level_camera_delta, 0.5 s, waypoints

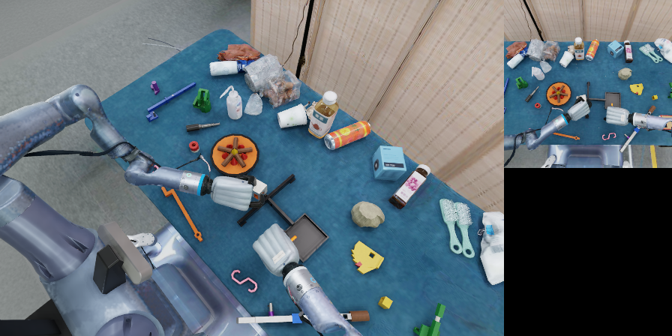R 55 769 146, 1 100 0, -66 0 75, 14, tips -6 98 110, -21 114 140, -24 79 88, -41 80 79, -57 83 66. L 0 778 329, 45 80 38, 80 -18 -57, 53, tips 2 91 130, 19 134 151, 19 78 80, 37 82 73, 54 83 64. Camera 850, 0 89 46, 100 0 0

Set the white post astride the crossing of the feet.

R500499500500500500486t500500502i500500500 L531499487523519502454t500499501i500500500
